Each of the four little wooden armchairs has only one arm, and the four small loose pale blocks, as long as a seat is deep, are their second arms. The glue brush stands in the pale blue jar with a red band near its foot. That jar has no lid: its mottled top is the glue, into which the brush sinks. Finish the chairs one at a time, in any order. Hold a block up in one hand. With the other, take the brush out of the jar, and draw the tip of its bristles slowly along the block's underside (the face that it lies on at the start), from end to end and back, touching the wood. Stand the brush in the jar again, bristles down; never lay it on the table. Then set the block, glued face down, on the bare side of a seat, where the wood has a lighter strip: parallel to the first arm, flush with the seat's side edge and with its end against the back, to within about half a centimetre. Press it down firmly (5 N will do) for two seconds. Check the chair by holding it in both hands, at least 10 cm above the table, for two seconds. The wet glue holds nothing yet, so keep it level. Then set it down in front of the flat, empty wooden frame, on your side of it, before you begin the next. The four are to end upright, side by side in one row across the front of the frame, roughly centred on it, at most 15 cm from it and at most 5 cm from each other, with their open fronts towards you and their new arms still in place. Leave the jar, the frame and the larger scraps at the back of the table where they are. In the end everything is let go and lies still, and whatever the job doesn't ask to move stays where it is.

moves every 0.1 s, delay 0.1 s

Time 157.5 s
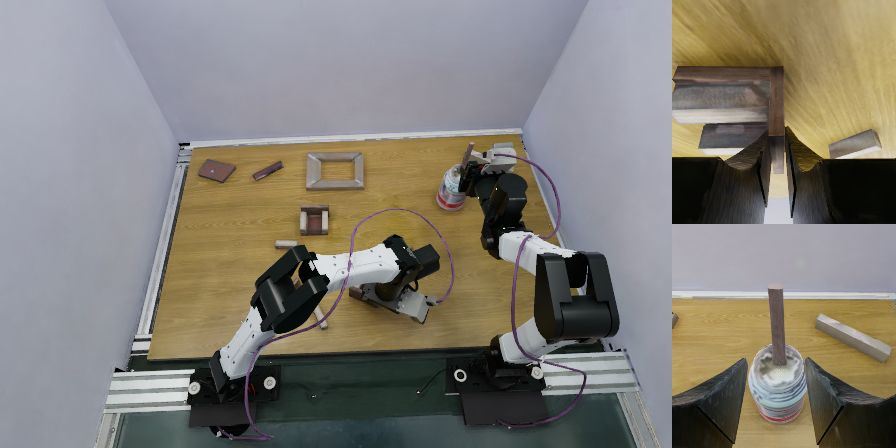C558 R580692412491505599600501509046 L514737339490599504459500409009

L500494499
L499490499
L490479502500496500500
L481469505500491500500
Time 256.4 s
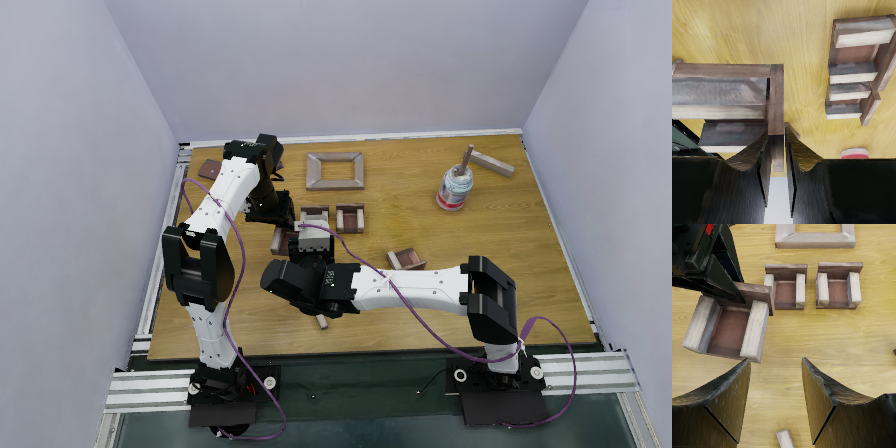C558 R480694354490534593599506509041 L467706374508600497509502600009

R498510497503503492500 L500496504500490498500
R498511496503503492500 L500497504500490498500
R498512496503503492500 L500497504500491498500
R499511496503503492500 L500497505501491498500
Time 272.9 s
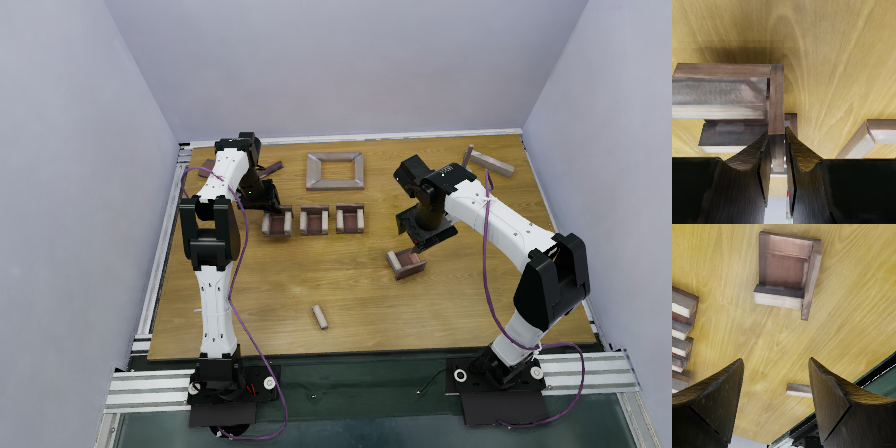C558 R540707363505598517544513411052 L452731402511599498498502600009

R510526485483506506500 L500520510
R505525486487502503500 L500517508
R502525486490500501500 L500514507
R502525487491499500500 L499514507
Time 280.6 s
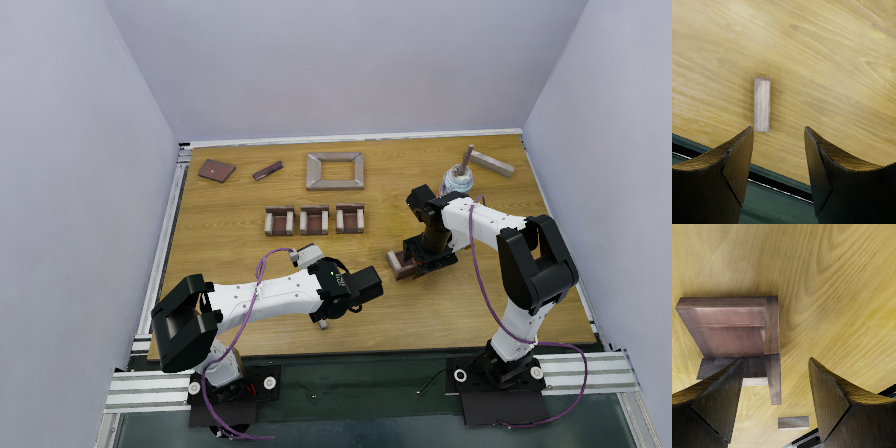C558 R544736359500600498538498407052 L487721331477583551588495548040

R500500502 L489509494506501508500
L490508495505501507500
L491507496505501507500
L491507496505501507500
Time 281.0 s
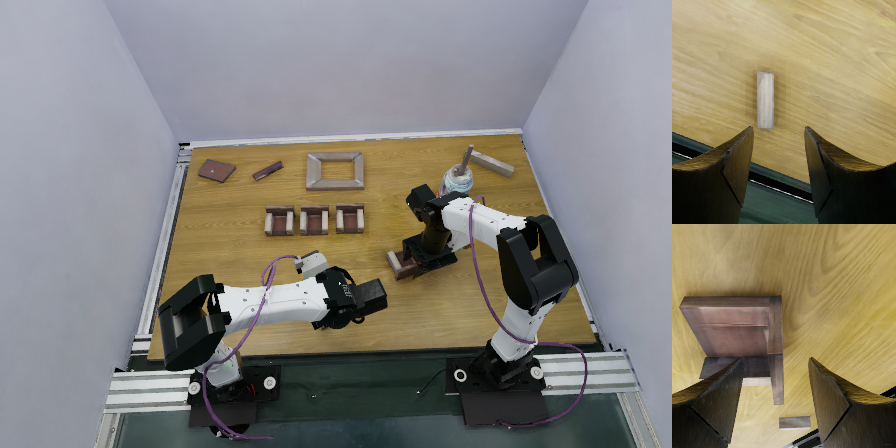C558 R544736360499600499538499407052 L488723328475581553589498545040

L490507496505502506500
L489506497505501506500
L489504500505500505500
L491501502505499504500
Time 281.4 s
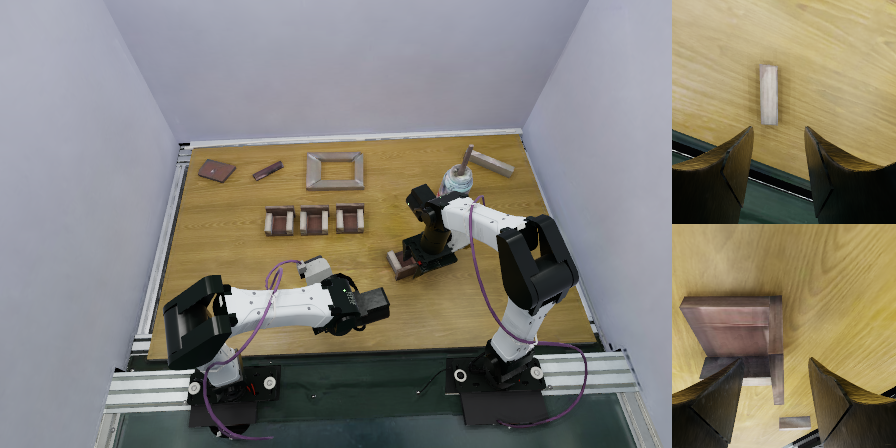C558 R544736360499600499538499407052 L488725326474580554590500543040

L490501503505499504500
L490500503505500504500
L490500503505500504500
L490500503505500504500
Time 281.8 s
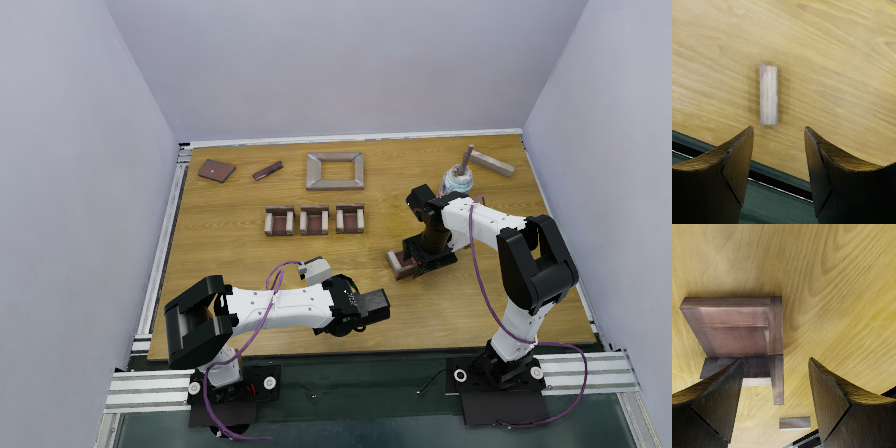C558 R544736360499600499538500407052 L488725326474580554590500544040

L490500502504500504500
L490501502504500504500
L490501502504500504500
L490501502504500504500
L490501502504500504500
L490501502504500504500
L492500502504500503500
L494499502503500502500
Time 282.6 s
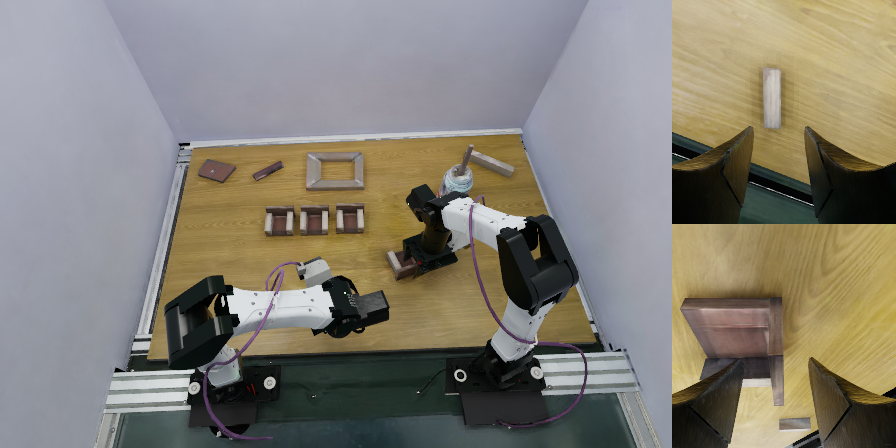C558 R544736360500600499538500407052 L487726327472579555590501544040

L496498501
L497498501
L497499500
L497499500
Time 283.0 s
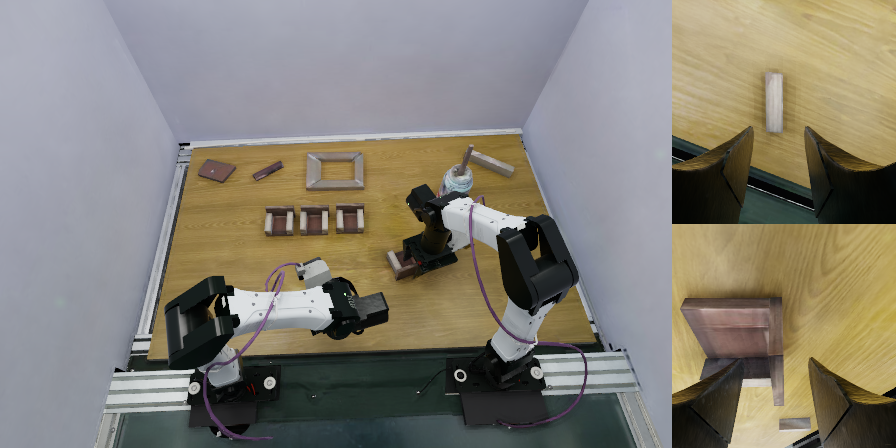C558 R544736360500600499538500407052 L486726327471577557590501544040

L497499500
L498498500
L498498500
L498498500
L498498500
L498498500
L498498500
R500500500500499500494 L498499500
R500500500500499500494 L498499499
R500500500500499500489
R500500500500499500489
R500500500500499500489
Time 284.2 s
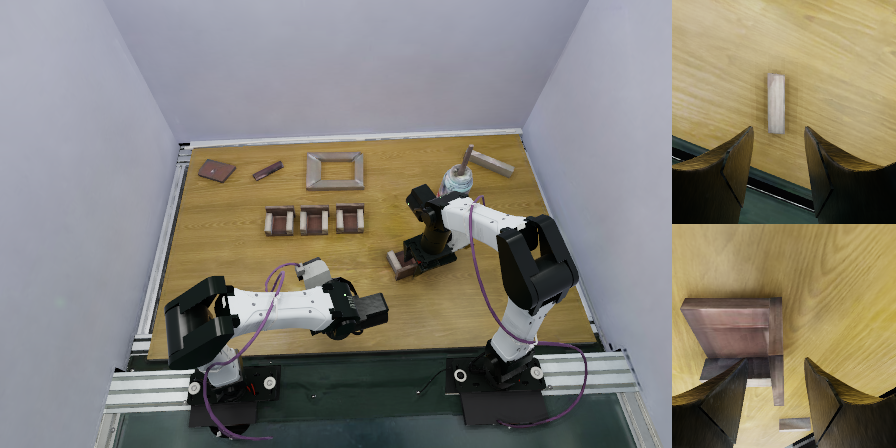C558 R544736360500600499538500407045 L486726327471577557590502544040

R500500500500499500489
R500500500500500500489
R500500500500500500489
R500500500500500500489
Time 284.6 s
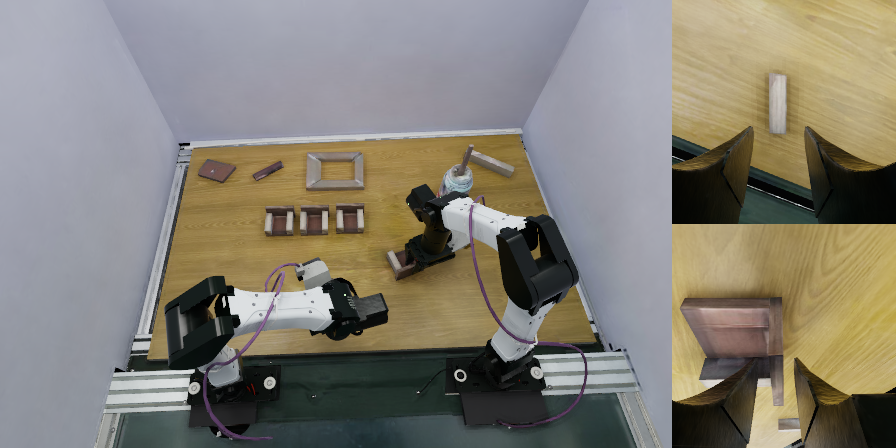C558 R544736360500600499538500408026 L486726327471577557590502544040

R500500500500500500489
R500500500500500500489
R500500500500500500491
R500500500500500500493
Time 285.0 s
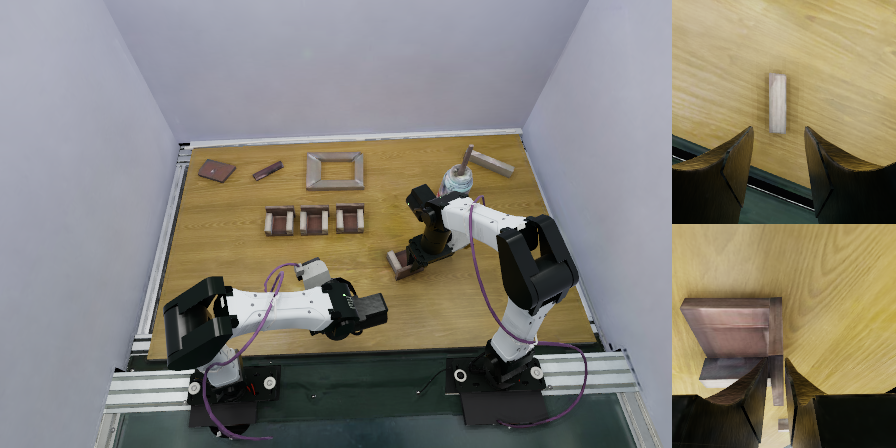C558 R544736360500600499538500408013 L486726327471577557590502544040

R500500500500500500495
R500500500500500500495
R500500500500500500495
R499492500500499500504
R499484500500498500500
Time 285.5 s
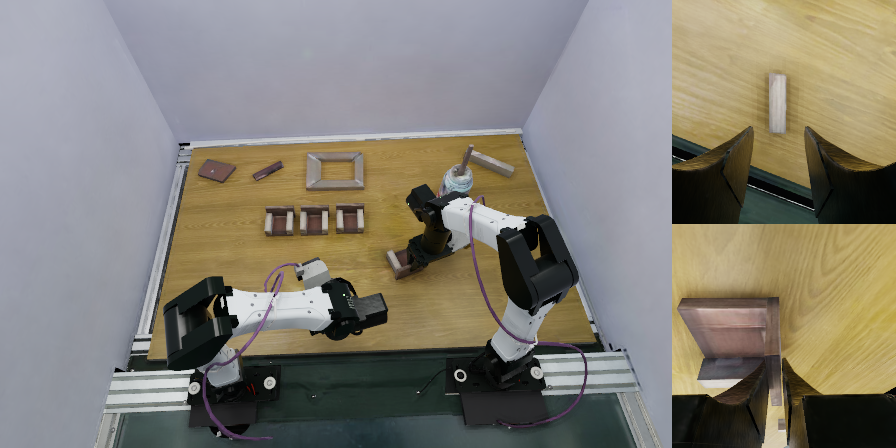C558 R544736360500600499538499408009 L486726327471577557590501544040

R497477500500491500500
R496470500500484500500
R493472503501478501500
R493477503501474501500
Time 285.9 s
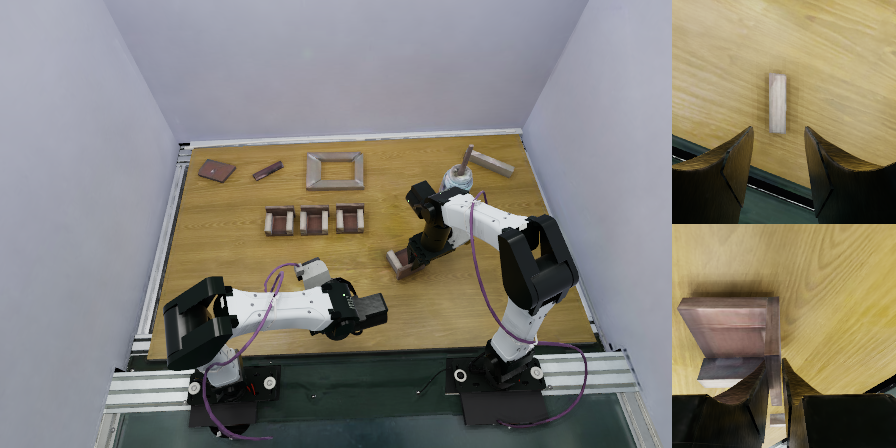C558 R545732359500600498545498411009 L486726327471577557590501544040

R493485500500472501500
R493490498500470500500
R493493499499470500500
R493494501499470500500
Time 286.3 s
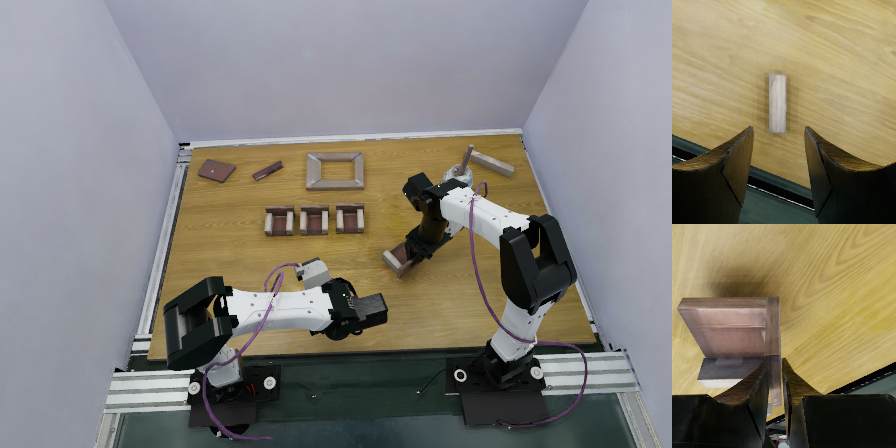C558 R543728360500600499563500422009 L486726327471577557590501544040

R493493503500470501500
R493493504500470501500
R494492503500469501500
R494492504500469501500
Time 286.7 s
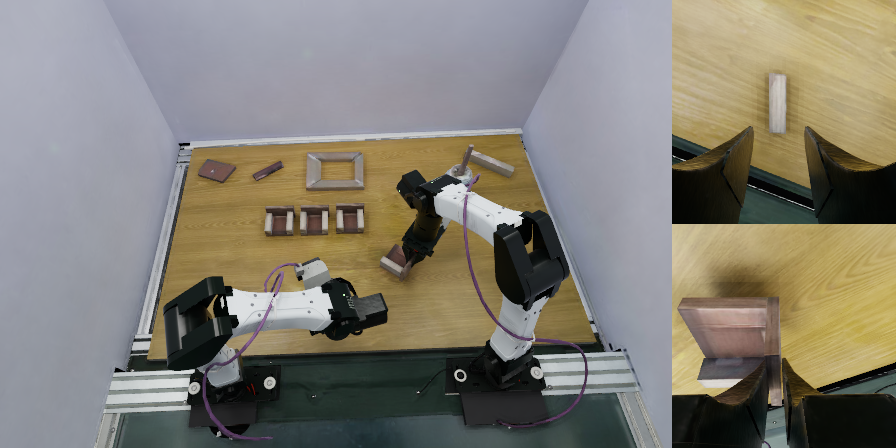C558 R542728360500600498583499445009 L486726327471577557590501544040

R494493505500469501500
R494494505500469501500
R494495506500470501500
R494495506500470501500
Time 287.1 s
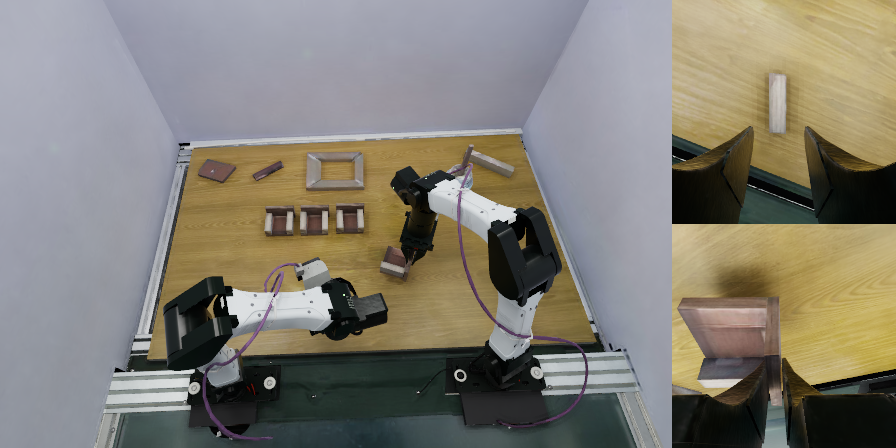C558 R542727361500600498595499470009 L486726327471577557590501544040

R495496507500470501500
R495496508501469501500
R495497509501469501500
R494497509500469501500
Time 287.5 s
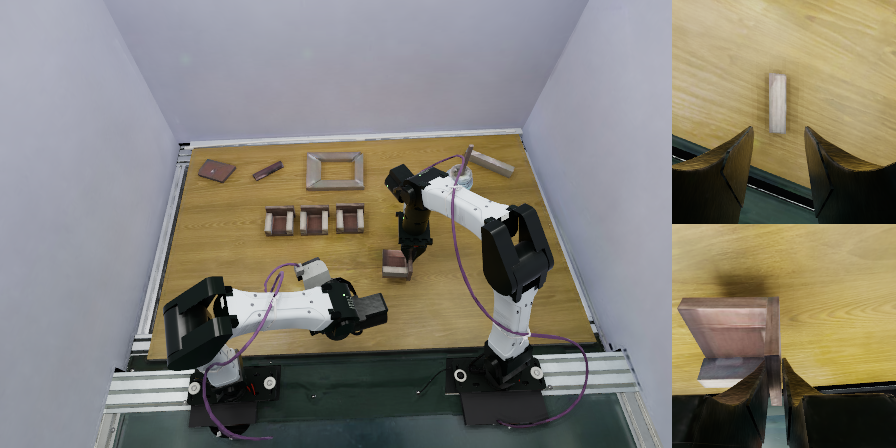C558 R541727362500600498600500497009 L486726327471577557590501544040

R494498511500469501500
R494498511500469501500
R494498511500469501500
R494497511501469501500
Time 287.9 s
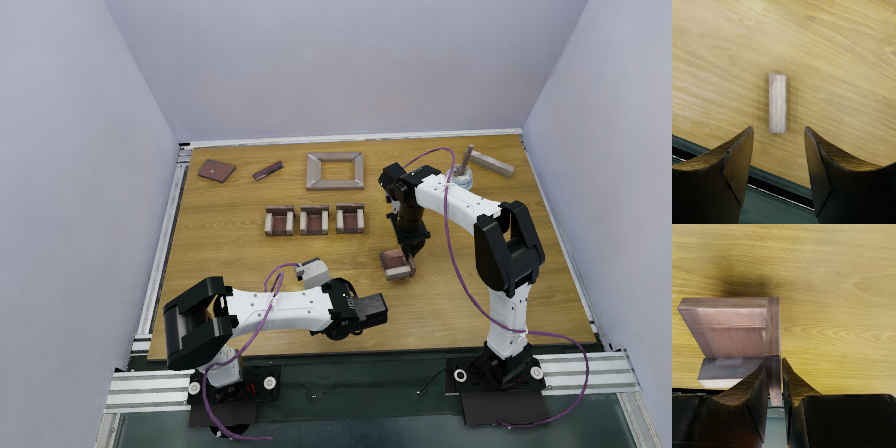C558 R541728364501600498598500522009 L486726327471577557590501544040

R493497512501469501500
R493498513501470501500
R492501514500470501500
R492503514500470501500
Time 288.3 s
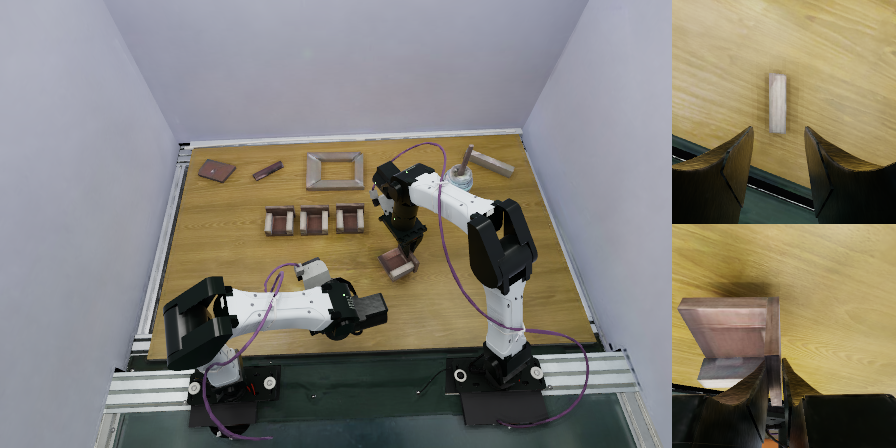C558 R540728367501600498586500551009 L486726327471577557590501544040

R493508511500476501500
R494509508500482501500
R494510507501488502500
R494510507501491502500
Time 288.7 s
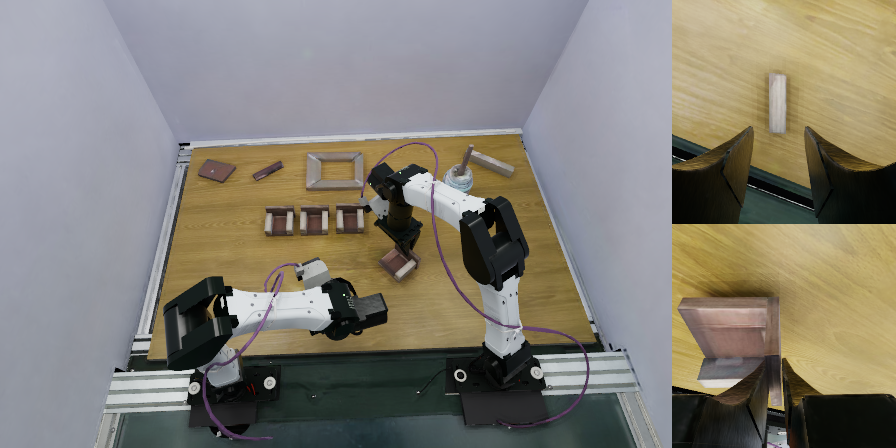C558 R540731369502600497573501568009 L486726327471577557590501544040

R493510506501493502500
R494511504501495502500
R494513502500496501500
R495513501500496501500
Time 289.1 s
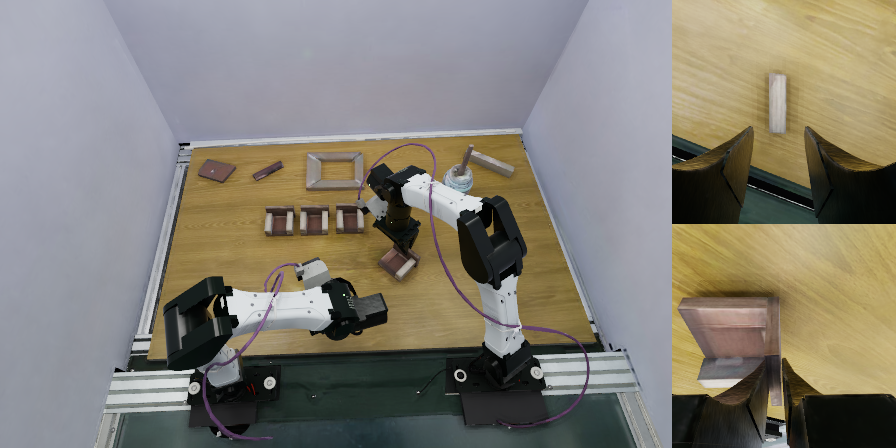C558 R540733371501600498569501572009 L486726327471577557590501544040

R494511502500497501500
R494508501
R494505501
R494503500
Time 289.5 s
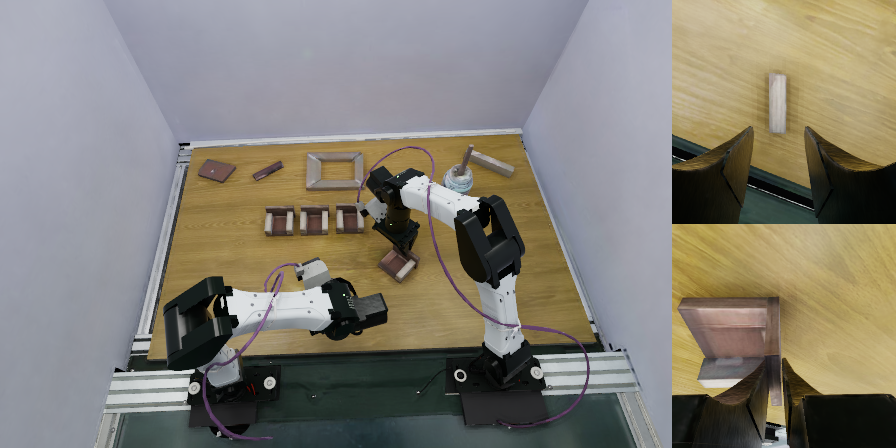C558 R540735371501600498568501573009 L486726327471577557590501544040

R495503500
R496503500
R497503500
R497503500
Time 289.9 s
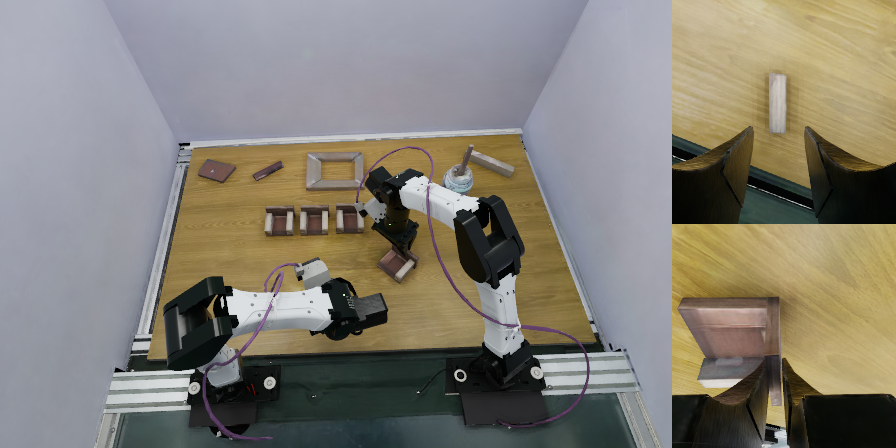C558 R539736371501600498567500574009 L486726327471577557590501544040

R497502499
R497502499
R497502499
R497502499
R497502499
R497502499
R497502499
R497502499
R497502499
R498501500
R498502500
R498501500
R498501500
R498501500
R498501500
R498501500
R499501500
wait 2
R499500500
R500500500500500500536
R500500500500500500536
R500499500500500500528
R502495502
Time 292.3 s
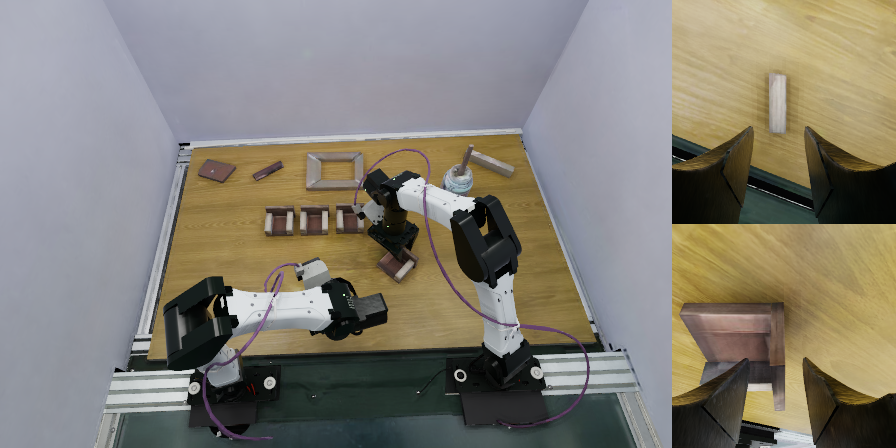C558 R538737371502600497566501575043 L486726327471577557590501544040

R503493502
R503493502
R503493502
R503480502
R503467502
R507449507506503503500
R511434511510504505500
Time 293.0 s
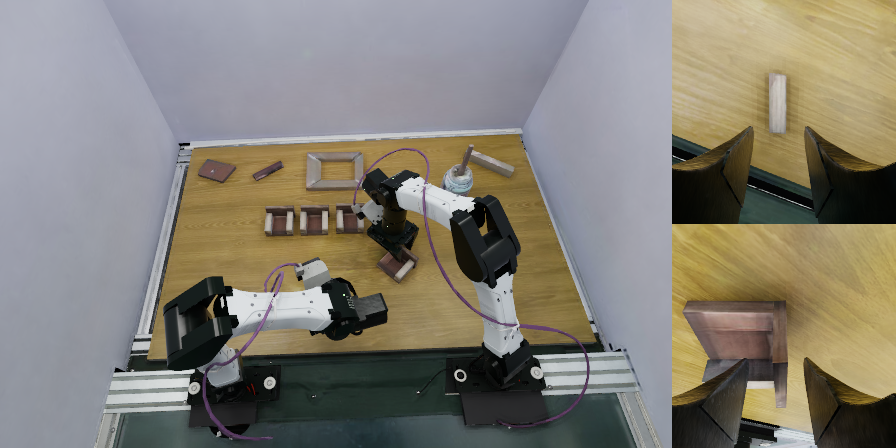C558 R538735371502600497566501575044 L486726327471577557590501544040

R519437514516507508500
R525440520522509510500
R530451524526511511500
R531464525526512511500
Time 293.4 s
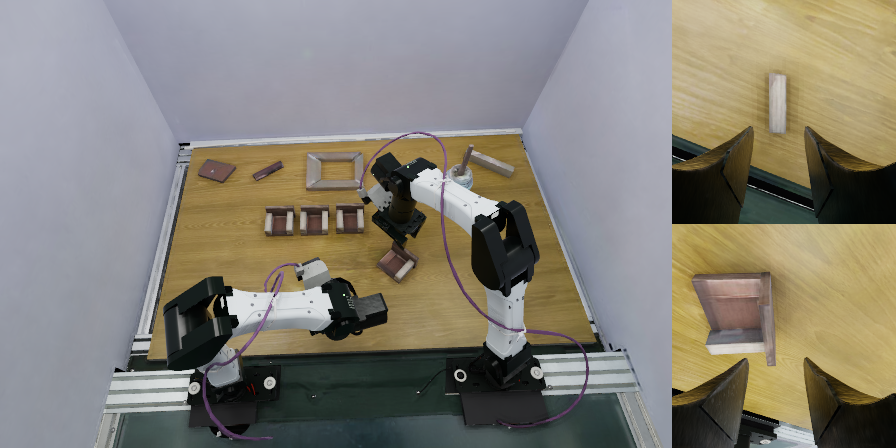C558 R540722373495600508569497572044 L486726327471577557590501544040

R528471529527511511500
R526472533529511512500
R525469536531512512500
R525465537533512513500
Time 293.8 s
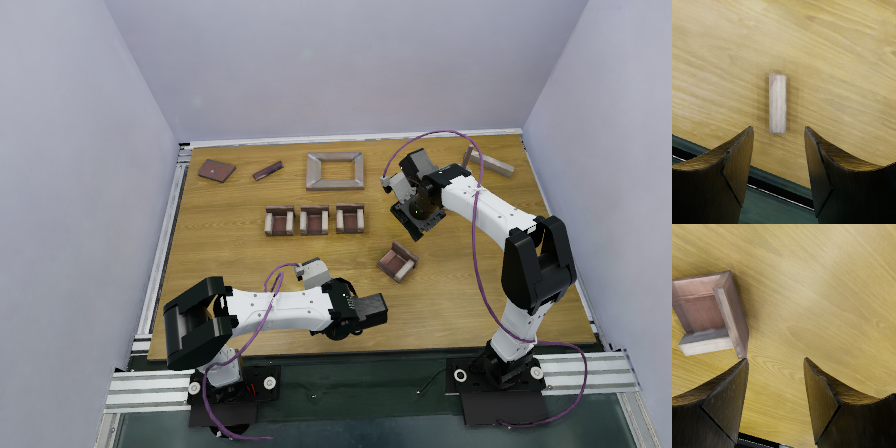C558 R548718377487595527576492564044 L486726327471577557590501544040

R523462539534512513500
R524462539534512513500
R524461539533512513500
R524460538533512514500
